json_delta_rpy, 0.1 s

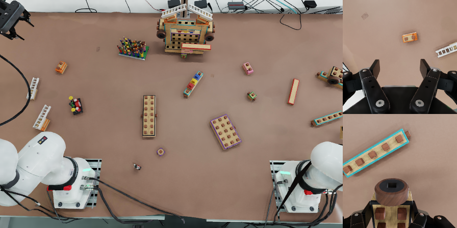R 202 -772 108, -13 -2 -99, -19 -98 5, 64. L 582 707 308, 14 -8 -99, -85 50 -16, 70. Camera -49 58 1044, 33 1 -95, 1 -100 -1

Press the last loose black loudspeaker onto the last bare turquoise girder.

{"right": {"position": {"x": 14.1, "y": 8.8, "z": -1.0}, "rotation": {"roll": -0.1, "pitch": 0.7, "yaw": 5.4}, "grip": 0.26}}
